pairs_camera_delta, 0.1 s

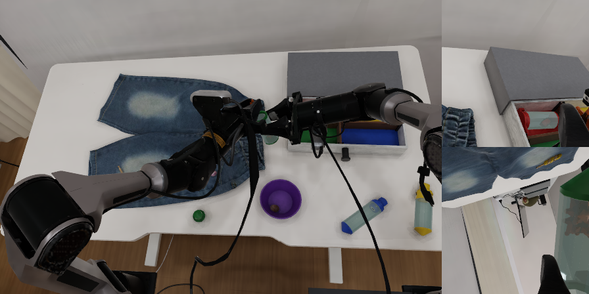R 103 -54 753, -88 16 45, -18 75 -63, 35. L 68 -91 715, 57 -61 56, 76 12 -64, 19. Camera 856, -14 -41 -90

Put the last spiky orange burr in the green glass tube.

R: position x=+0 y=+0 z=+0 rotation rx=+0.0 ry=+0.1 rz=+0.0 grip=-35 | L: position x=+2 y=+3 z=+2 rotation rx=+0.1 ry=+0.0 rz=+0.1 grip=-5
